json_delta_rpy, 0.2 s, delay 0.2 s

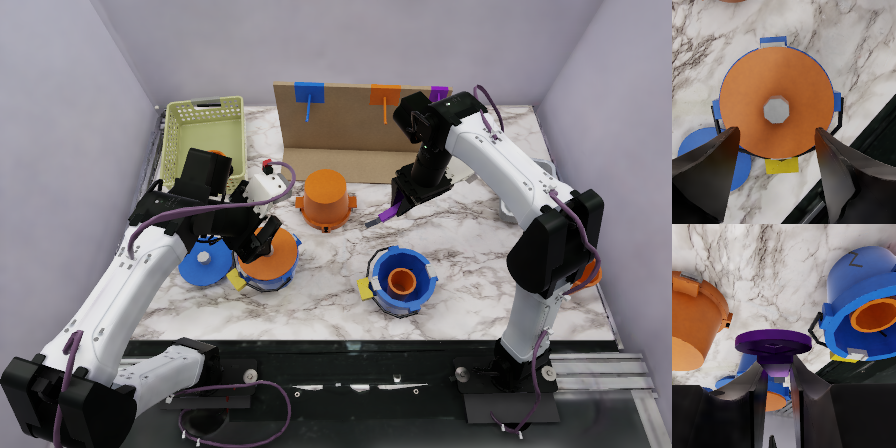R 310 -99 180, 0 3 -100, -91 -41 -2, 18. L 236 191 191, 36 -49 -79, -80 -60 0, 62. Camera -109 44 852, 49 -1 -87, -1 -100 0

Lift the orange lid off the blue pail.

{"right": {"position": {"x": 1.0, "y": 2.3, "z": -0.1}, "rotation": {"roll": -0.3, "pitch": -0.1, "yaw": 0.1}, "grip": 0.00}, "left": {"position": {"x": -0.1, "y": 0.2, "z": -2.2}, "rotation": {"roll": -0.3, "pitch": 0.2, "yaw": 0.1}, "grip": 0.69}}
